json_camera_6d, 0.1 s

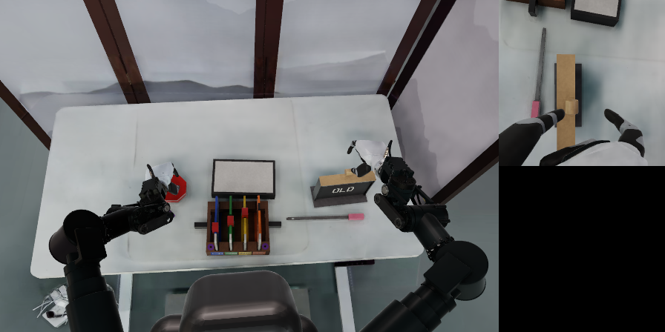R 290 -13 1200, -37 37 85, -12 -93 35, 46, tips -32 124 186, -37 184 193, -34 130 137, -57 132 135, -75 133 133. L -221 47 1299, 46 30 84, -17 -90 41, 31, tips 48 127 182, 54 173 190, 48 129 136, 70 131 131, 89 132 128. Camera 1275, 2 -43 -90
{"right": {"position": [0.290, -0.013, 1.200], "rotation": [-0.922, -0.028, -0.386, -0.118, -0.930, 0.349], "gripper": 0.046, "thumb": [-0.032, 0.124, 0.186], "index": [-0.037, 0.184, 0.193], "middle": [-0.034, 0.130, 0.137], "ring": [-0.057, 0.132, 0.135], "little": [-0.075, 0.133, 0.133]}, "left": {"position": [-0.221, 0.047, 1.299], "rotation": [-0.873, 0.326, 0.364, -0.165, -0.898, 0.409], "gripper": 0.031, "thumb": [0.048, 0.127, 0.182], "index": [0.054, 0.173, 0.190], "middle": [0.048, 0.129, 0.136], "ring": [0.070, 0.131, 0.131], "little": [0.089, 0.132, 0.128]}}

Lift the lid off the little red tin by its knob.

{"right": {"position": [0.290, -0.012, 1.200], "rotation": [-0.923, -0.028, -0.385, -0.118, -0.930, 0.349], "gripper": 0.050, "thumb": [-0.032, 0.124, 0.186], "index": [-0.037, 0.183, 0.193], "middle": [-0.034, 0.130, 0.137], "ring": [-0.057, 0.132, 0.135], "little": [-0.075, 0.133, 0.133]}, "left": {"position": [-0.245, 0.053, 1.306], "rotation": [-0.856, 0.413, 0.311, -0.270, -0.870, 0.413], "gripper": 0.036, "thumb": [0.048, 0.127, 0.182], "index": [0.054, 0.172, 0.190], "middle": [0.048, 0.129, 0.136], "ring": [0.070, 0.131, 0.131], "little": [0.089, 0.132, 0.128]}}
